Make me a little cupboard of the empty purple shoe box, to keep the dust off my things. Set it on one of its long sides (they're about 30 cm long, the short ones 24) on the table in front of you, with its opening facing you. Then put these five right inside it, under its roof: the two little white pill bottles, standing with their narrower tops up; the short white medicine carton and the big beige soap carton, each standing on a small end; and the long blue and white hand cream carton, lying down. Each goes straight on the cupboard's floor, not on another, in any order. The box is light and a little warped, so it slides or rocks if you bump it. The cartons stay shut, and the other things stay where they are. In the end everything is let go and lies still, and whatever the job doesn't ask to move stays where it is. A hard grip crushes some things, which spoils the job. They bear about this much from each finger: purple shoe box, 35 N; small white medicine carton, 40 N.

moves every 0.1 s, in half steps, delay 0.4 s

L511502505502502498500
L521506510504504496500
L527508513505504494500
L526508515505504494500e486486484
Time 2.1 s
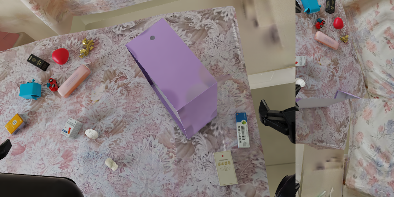C566 R537655302485558580598499519107e520652191 L346657292535558573590500457107e372644185

L523506513e476480479
L520512504500504498500
L525508509502504496500
L527508513502504496500e485488490
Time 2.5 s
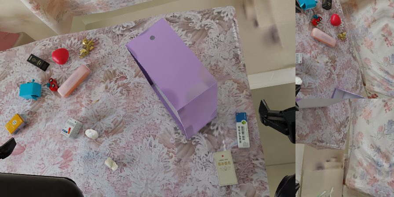C566 R537655302485558580598499519107e520652191 L350658294538555575589500455107e373645185

L528508515505504494500e477484487
L527512509502506496500
L527512509502506496500
L527508513504504496500
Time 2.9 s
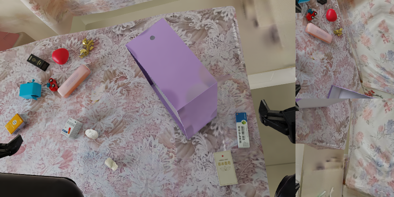C566 R537655302485558580598499519107e520652191 L354659296541552575588499453107e371642182

L521506512502502496500e477484491
L523506511502504496500e467478488
L523512507502506498500
L527512509502504496500
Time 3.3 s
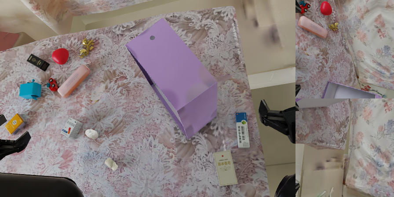C566 R537655302485558580598499519107e520652191 L360660299545549575586498450107e368641181

L527510513503504494500e484492500
L526508515505504494500e476488499
L525512509502506496500
L527510509502506496500
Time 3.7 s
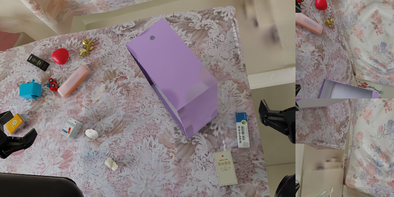C566 R537655302485558580598499519107e520652191 L365661301548546575585497447107e365639180

L523508511504504496500
L523506513504504496460e479492504
L525508513502504496460e475490503
L527512509502504496460
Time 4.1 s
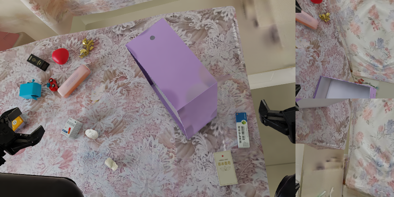C566 R537655302485558580598499519107e520652191 L370663304552542575583496445107e362638181

L529510511505504494463
L527508513504504496476e489500511
L526508515504504496487e483498512
L527508511502506496500
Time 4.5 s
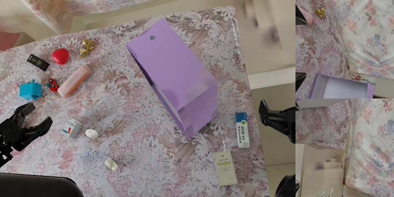C566 R537655302485558580598499519107e520652191 L375664306555538574582496442073e360637182

L523508511502504496500
L523504513504504496500
L525508513505504494500
L527508513505504494500e492504515
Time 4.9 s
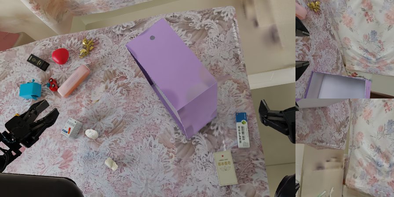C566 R537655302485558580598499519107e520652191 L380665309558534574580495440044e358638184

L529508513502504496500e490504515
L529508513502504496500
L528506515504504496500
L526508515504504496500
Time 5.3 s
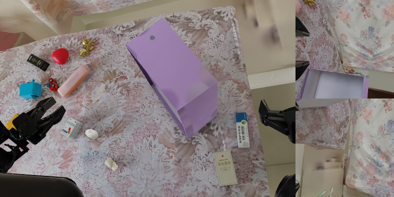C566 R537655302485558580598499519107e520652191 L384666311561530573578495438043e359640186

L523506513504504496500
L523506511505504494500
L527506513505504494500e496506518
L529508513502504496500e494506519
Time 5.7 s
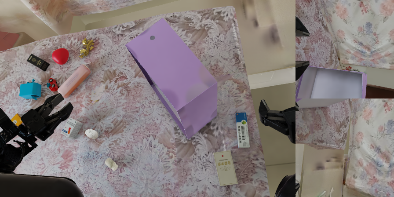C566 R537655302485558580598499519107e520652191 L390668314564527572576495435043e358641189

L527508513502506496500
L527506513504504496500
L527508513504504496500
L529508513505504494500
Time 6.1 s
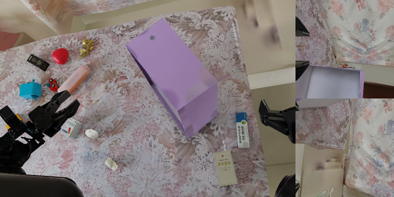C566 R537655302485558580598499519107e520652191 L395669316566523571574494433043e359643192

L525506513504504496500
L525506513504504496500e498506520
L525506513505504494500e497506522
L527508513502506496500
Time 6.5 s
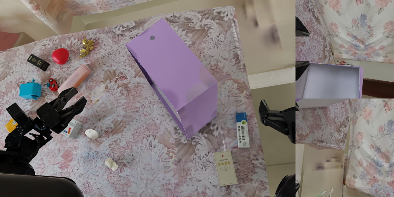C566 R537655302485558580598499519107e520652191 L400670319569519570572495431043e360645196

L529506513502506496500
L529504513504504496500
L527508513505504494500
L529508513505504494500
